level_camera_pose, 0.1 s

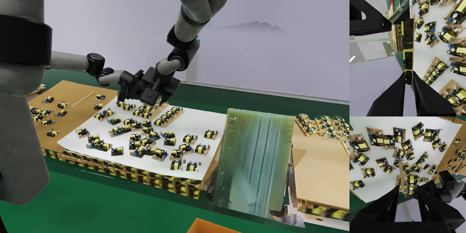R -63 365 771, -28 90 34, -90 -37 24, 40. L -71 397 871, 87 43 -24, -41 90 11, 16. Camera 522, 0 48 88, 100 0 0
R484591443472590534410463524040 L482599468587543476459590511016

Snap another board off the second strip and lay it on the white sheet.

R483591444469589535411460523042 L483599467587543476458590511000
